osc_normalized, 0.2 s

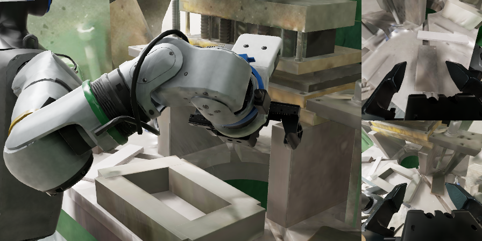R 157 -347 202, 72 38 -58, 45 -89 -2, 82. L 200 224 49, 42 -69 -59, -84 -53 2, 82. Camera -273 -755 421, 58 75 -32, 79 -61 0

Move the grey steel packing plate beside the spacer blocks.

[0.000, 0.000, 0.000, 0.000, 0.000, 0.000, -1.00, -0.021, -0.012, -0.042, 0.010, 0.018, -0.050, -1.00]
